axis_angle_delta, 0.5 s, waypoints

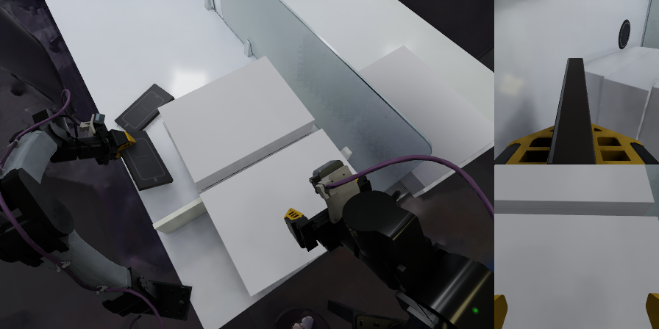R 234 -62 291, 60 47 -65, 62 -78 1, 93. L 390 439 100, 50 -60 -62, 39 -49 78, 10. Camera 95 12 778, 36 11 -93, 14 -99 -7

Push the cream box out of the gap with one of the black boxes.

right position: 0.0 0.0 0.0; rotation: 0.68 0.37 0.63 0.3
left position: 0.6 -0.3 -6.2; rotation: -0.03 0.91 0.41 2.2; gripper: 0.8
